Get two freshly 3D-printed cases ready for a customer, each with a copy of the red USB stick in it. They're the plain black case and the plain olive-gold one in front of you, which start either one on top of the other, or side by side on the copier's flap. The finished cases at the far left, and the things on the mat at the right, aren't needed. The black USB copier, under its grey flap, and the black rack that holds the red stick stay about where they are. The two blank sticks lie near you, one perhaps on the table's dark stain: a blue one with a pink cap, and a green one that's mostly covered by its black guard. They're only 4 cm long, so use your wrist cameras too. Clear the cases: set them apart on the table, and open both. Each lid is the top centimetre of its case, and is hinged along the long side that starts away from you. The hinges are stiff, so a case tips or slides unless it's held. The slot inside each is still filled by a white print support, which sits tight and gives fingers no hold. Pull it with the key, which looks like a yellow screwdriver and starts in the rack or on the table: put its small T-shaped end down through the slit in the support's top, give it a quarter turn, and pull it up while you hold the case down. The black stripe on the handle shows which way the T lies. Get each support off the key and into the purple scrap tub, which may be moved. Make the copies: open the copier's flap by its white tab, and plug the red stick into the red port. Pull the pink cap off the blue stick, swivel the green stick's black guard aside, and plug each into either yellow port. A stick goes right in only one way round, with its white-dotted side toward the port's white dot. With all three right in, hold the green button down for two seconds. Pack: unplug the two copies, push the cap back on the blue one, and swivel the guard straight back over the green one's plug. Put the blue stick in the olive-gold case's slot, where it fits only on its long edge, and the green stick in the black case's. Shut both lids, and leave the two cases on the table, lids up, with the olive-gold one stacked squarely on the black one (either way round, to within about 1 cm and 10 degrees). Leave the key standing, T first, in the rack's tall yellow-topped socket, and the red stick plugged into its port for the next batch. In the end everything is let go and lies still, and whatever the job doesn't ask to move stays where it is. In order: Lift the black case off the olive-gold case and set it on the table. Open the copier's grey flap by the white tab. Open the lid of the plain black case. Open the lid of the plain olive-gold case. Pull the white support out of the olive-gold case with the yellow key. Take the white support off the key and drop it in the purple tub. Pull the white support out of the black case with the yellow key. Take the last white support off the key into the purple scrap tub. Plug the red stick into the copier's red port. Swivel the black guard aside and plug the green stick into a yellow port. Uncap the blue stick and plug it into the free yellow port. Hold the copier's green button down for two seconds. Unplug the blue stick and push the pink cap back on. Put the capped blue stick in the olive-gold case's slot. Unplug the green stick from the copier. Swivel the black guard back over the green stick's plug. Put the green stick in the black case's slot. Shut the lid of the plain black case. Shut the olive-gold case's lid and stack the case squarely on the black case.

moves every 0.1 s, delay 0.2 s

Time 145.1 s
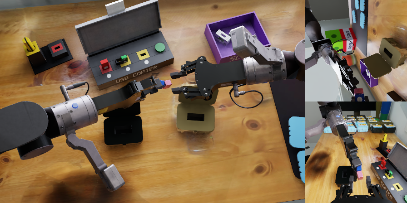C569 R510656325404527494494499600028e617614266 L502655324585528544469595499020e385609251

R492503498
R493503498
R495503498
R497502499500500500473
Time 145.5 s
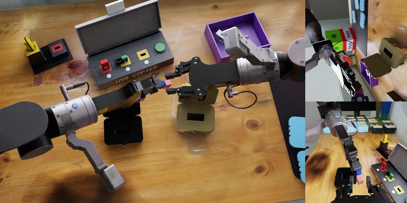C569 R507656325404527494494499600028e616615267 L502655324585528544469595499020e385609251

R498502499500500500473
R499501498499500500485
R499501498499500500488
R499501498500500500488
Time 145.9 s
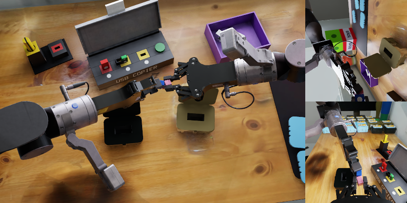C569 R507656325404527495494499600014e616615267 L502655324585528544469595499020e385609251

R499501498500499500488
R499501498
hold
hold
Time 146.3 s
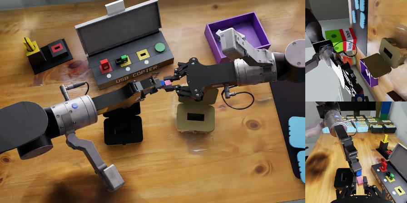C569 R507656325404527495494499600014e616615267 L502655324585528544469595499020e385609251

hold
R504502499
R508503500
R511505501
R512506501
